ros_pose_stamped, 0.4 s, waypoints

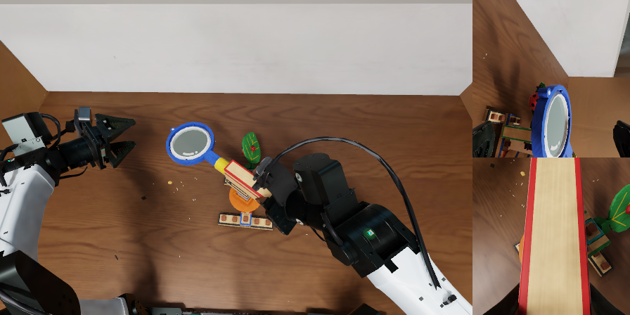R 256 -42 231, 45 54 -71, 79 -61 3, 31. L 394 279 255, 65 -69 -32, 12 -32 94, 79. Camera 54 4 754, 49 3 -87, 3 -100 -2
right_pose: {position: {x: 0.2556, y: -0.0417, z: 0.2305}, orientation: {x: -0.828, y: -0.413, z: -0.347, w: 0.153}}
right_gripper: {position: 0.0314}
left_pose: {position: {x: 0.3936, y: 0.2787, z: 0.2550}, orientation: {x: 0.772, y: 0.249, z: 0.250, w: 0.529}}
left_gripper: {position: 0.0791}

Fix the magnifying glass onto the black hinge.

right_pose: {position: {x: 0.2445, y: -0.0353, z: 0.2278}, orientation: {x: -0.883, y: -0.271, z: -0.366, w: 0.114}}
right_gripper: {position: 0.0000}
left_pose: {position: {x: 0.3937, y: 0.2794, z: 0.2549}, orientation: {x: 0.773, y: 0.247, z: 0.249, w: 0.529}}
left_gripper: {position: 0.0795}
